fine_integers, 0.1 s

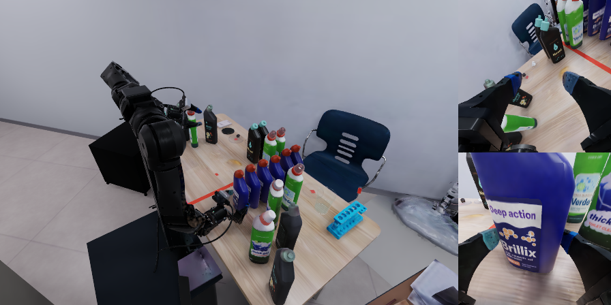R 269 -139 67, 99 13 1, 13 -99 0, 85. L 289 220 274, 89 -30 -33, -43 -78 -45, 61. Camera -120 -639 784, 44 66 -60, 83 -55 0
26920,-13912,6663,-21433,-1430,-21603,8470,28874,22015,27376,-22771,9943,-17496,6056

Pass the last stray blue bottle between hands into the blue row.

26840,-14058,6380,-21520,-1409,-21544,9380,28889,21987,27378,-22766,9943,-17502,6218
